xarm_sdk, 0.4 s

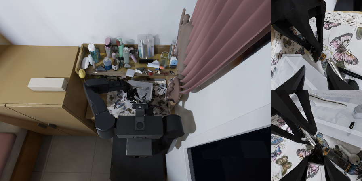R 303 -21 87, 67 34 -66, 32 -93 -16, 27. L 342 14 104, -34 -60 -72, -34 80 -50, 37. Camera -193 27 1303, 46 0 -89, 2 -100 1
right.set_servo_cartesian([302.5, -20.8, 87.4, -166.1, -47.2, 8.4])
right.set_gripper_position(228)
left.set_servo_cartesian([342.1, 14.3, 103.8, -145.2, -28.4, -175.2])
left.set_gripper_position(312)

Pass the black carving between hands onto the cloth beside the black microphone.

right.set_servo_cartesian([302.4, -21.1, 87.5, -166.1, -47.2, 8.4])
right.set_gripper_position(139)
left.set_servo_cartesian([334.8, -0.3, 91.2, -145.1, -28.4, -175.2])
left.set_gripper_position(321)
